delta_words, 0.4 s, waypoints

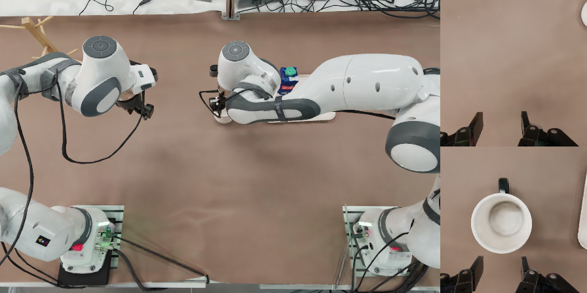R 17 922 453, -6 100 0, 99 6 12, 50. L -289 831 401, -7 100 2, 94 7 -34, 50. Camera 1052, -1 95 32, 100 1 0

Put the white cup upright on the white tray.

R right 30 down 8 away 47 tipaway 0 open 1 L right 1 down 1 away 1 tipaway 0 open 1
